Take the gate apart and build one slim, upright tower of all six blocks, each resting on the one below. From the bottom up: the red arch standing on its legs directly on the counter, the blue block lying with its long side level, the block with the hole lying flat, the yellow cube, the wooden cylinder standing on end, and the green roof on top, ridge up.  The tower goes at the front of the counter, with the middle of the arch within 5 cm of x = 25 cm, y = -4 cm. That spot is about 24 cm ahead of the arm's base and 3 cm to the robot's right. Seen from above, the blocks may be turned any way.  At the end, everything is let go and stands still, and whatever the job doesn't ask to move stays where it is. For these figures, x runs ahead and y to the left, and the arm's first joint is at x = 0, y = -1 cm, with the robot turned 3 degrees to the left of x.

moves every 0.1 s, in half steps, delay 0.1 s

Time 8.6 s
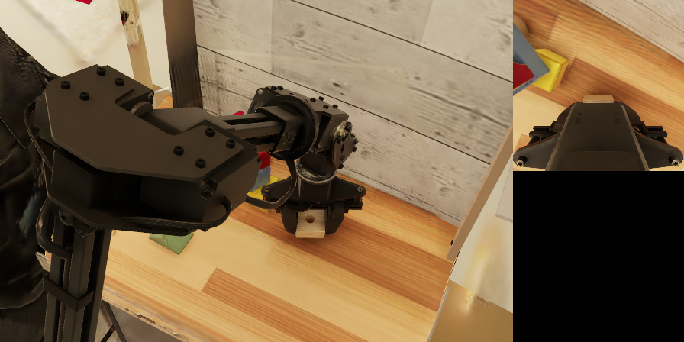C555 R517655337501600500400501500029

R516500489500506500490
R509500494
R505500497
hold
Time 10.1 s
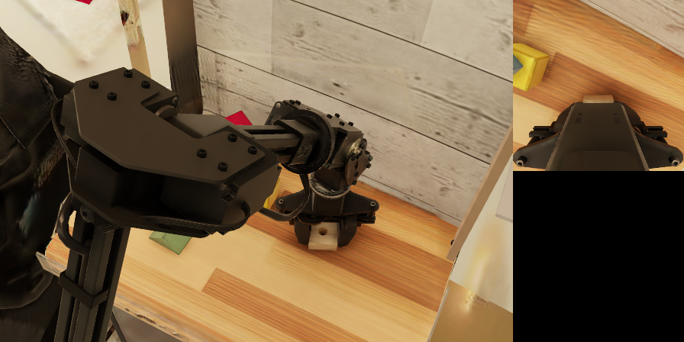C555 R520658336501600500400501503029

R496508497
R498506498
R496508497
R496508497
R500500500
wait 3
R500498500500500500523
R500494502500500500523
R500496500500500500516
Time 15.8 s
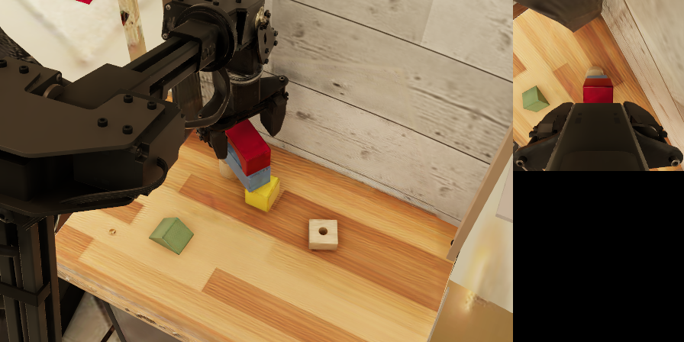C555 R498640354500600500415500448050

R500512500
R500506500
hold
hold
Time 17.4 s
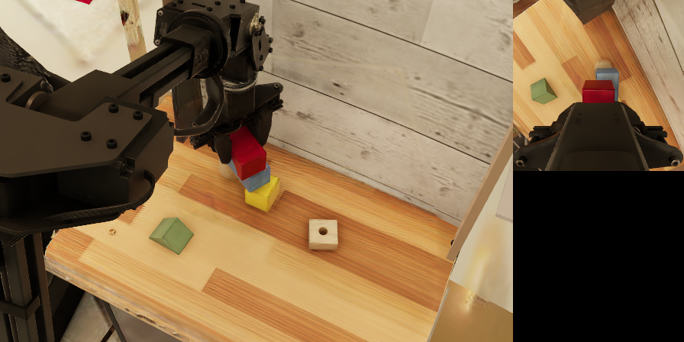C555 R496638349499600498416499445029

R529484432
R539492424504508499490
R542498420502510498490
R541508426502510498490
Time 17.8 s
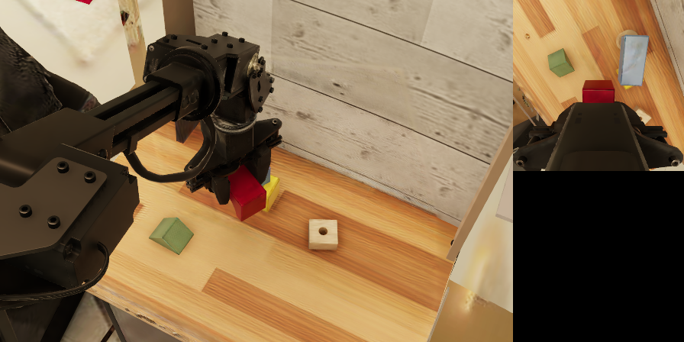C555 R497637336499600498419498442029

R537520426502510500490
R534526427502510500490
R529512455502510498490
R524518472500510498490
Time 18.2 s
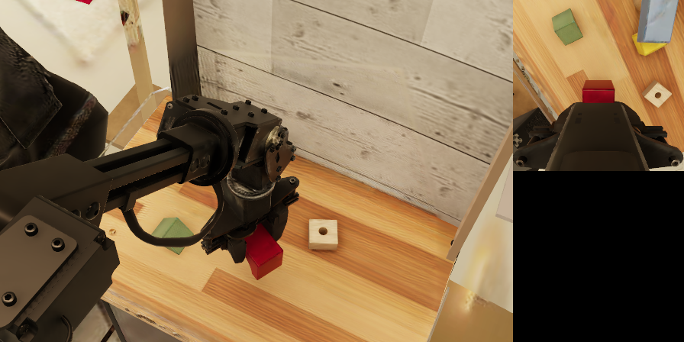C555 R501641324499600498419498442029

R522528480502508498490
R519534477500508500490
R520530479500508500490
R518520481500508500490
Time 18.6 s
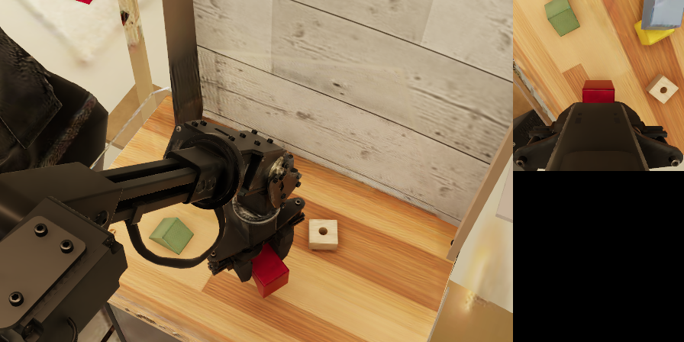C555 R502645322501600501418501443029

R515516485500508502490
R516514491500508500490
R516516493500508500490
R514516490500508500490
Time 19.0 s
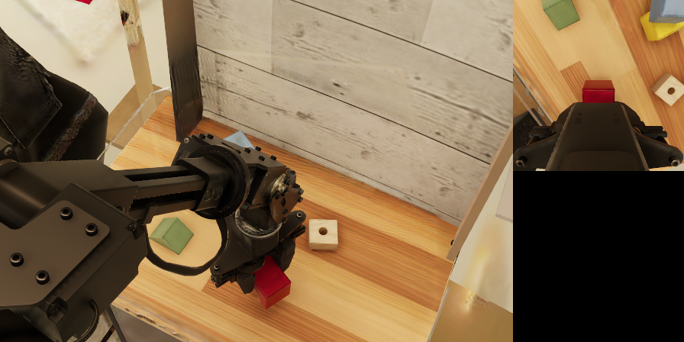C555 R503649321501600500419501442029

R514516490500508500490
R514514490500508500490
R514510490500508502490
R514504490500508502490
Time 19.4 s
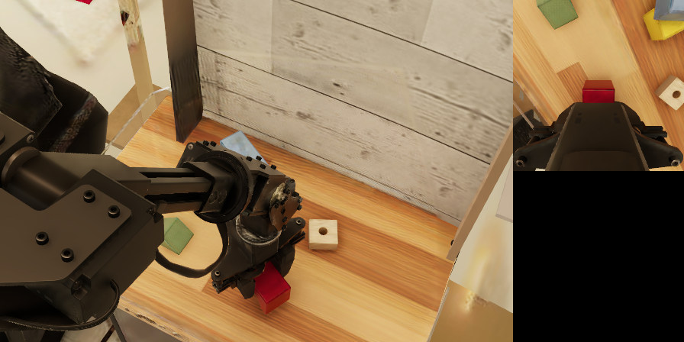C555 R503652320501600500419501442029

R514500492500508500490
R514498492500510500490
R514498492500508500490
R511498494
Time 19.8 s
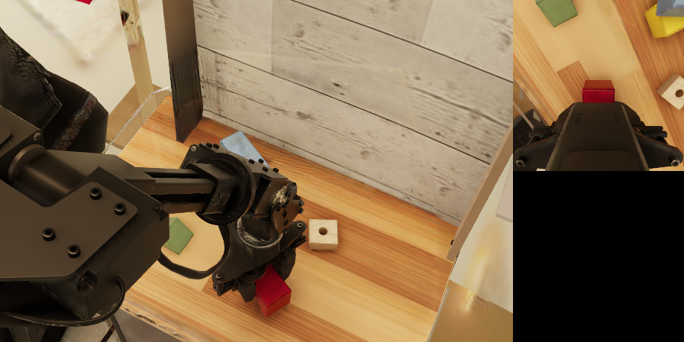C555 R503653320500600500418500443029

R507498497
R504498499
hold
hold
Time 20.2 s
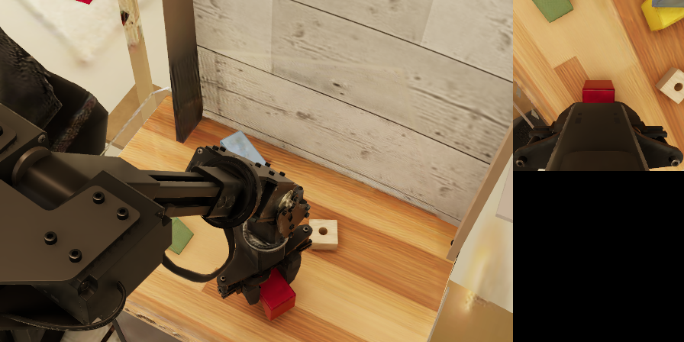C555 R504653319500600500417500444029

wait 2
R496504501
R493510503
R493510505
R495512505
R495514503
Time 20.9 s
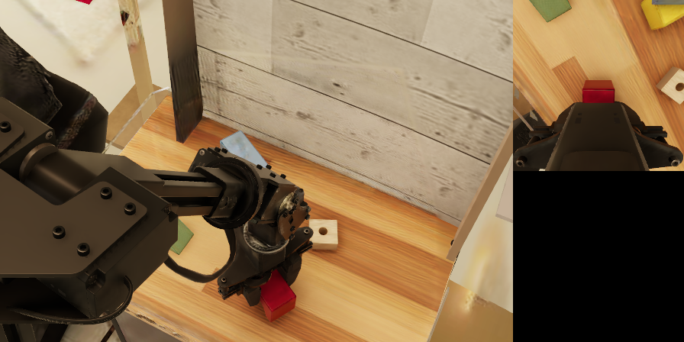C555 R504654319500600500417500445029

R493516503
R493516503
R493510503
R493504503
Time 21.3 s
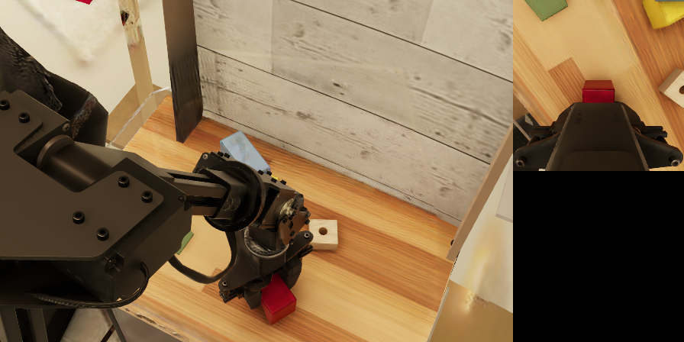C555 R504656319501600500416500445029

R493504503
R491504502
R493504503
R493504503
R500500500
R500500500
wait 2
R498496502500500500523
R498494502500500500523
R500494500500500500516
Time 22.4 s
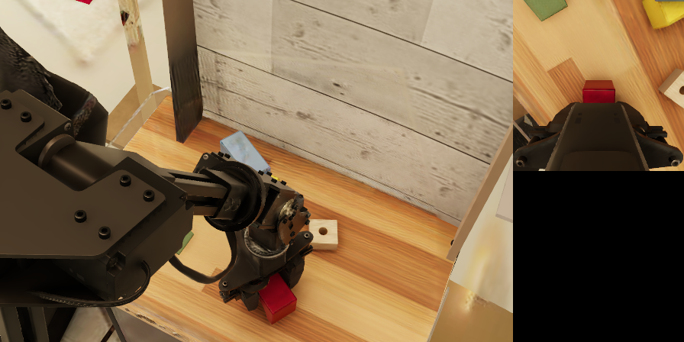C555 R504656319501600500416500445042

R500492502
R500472502
R500454502
R497428524
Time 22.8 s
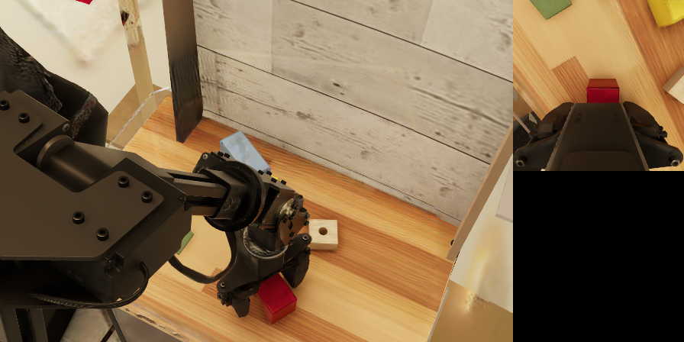C555 R504655318499600498416498445050

R493412546503498496500
R492428566505494495500
R481450578505490497500
R477464575502490498500
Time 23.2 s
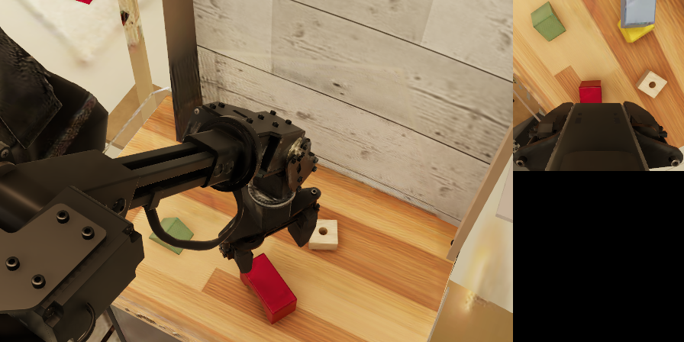C555 R505642326499600499414499449050

R476476575500490498500
R473482576500490498500
R471486576500490500500
R477490546498492500500
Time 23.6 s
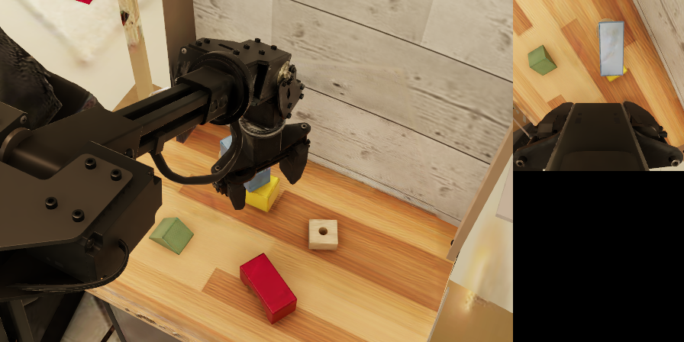C555 R503638340500600501415500448050

R480496539498492498500
R480498541500494500500
R477500545500492500500
R479500537500492498500
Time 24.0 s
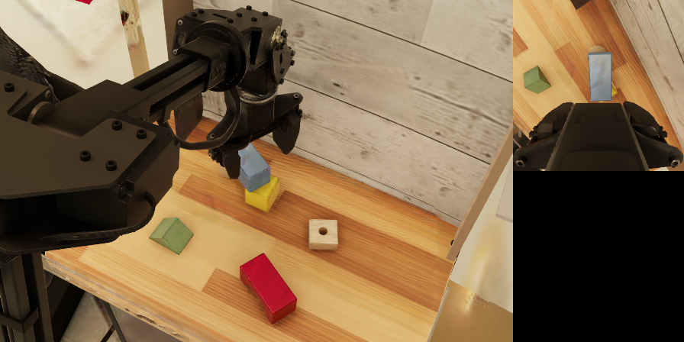C555 R501638348500600500415500447050

R481498527498494498500
R484500519500494500500
R486506511
R486508510500494498500
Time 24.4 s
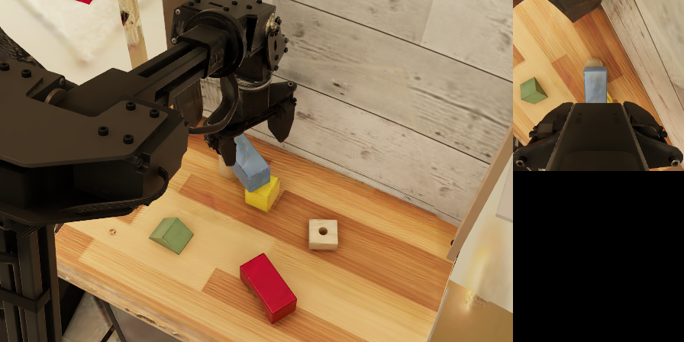C555 R500640351500600500415499447050

R486508510500494498500
R486508511500494498500
R486508510500494498500
R486502510500494498500
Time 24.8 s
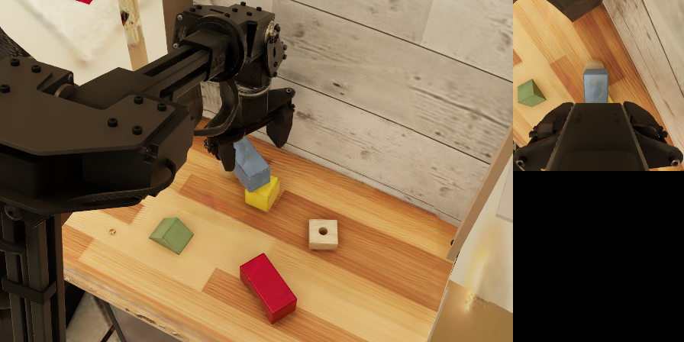C555 R500642352499600499416499446050

R488494508
R488492508
R488492508502494498500
R488492508
R488492508
